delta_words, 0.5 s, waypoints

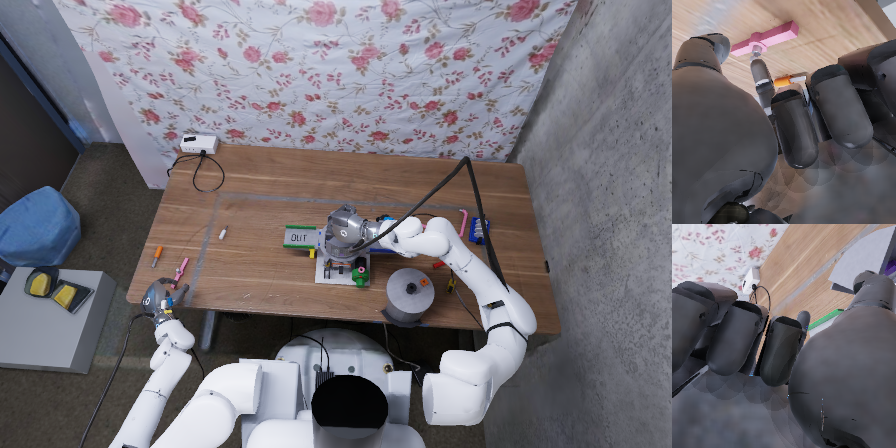R 53 1007 615, 3 49 87, 100 3 -5, 53, tips -65 -133 230, -62 -197 232, -21 -142 134, -1 -145 130, 17 -145 120. L -484 1200 474, 19 87 46, -95 4 32, 23, tips -75 150 215, -75 183 215, -35 150 115, -15 151 116, 7 157 113. Camera 1264, 2 86 51, 100 -2 0

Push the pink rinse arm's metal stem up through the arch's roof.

R right 0 tipaway 0 open 3i500501500r500500500 L left 18 down 5 near 6 tipaway 1 ccw 3 tipleft 2 open 2t500501500i501498500
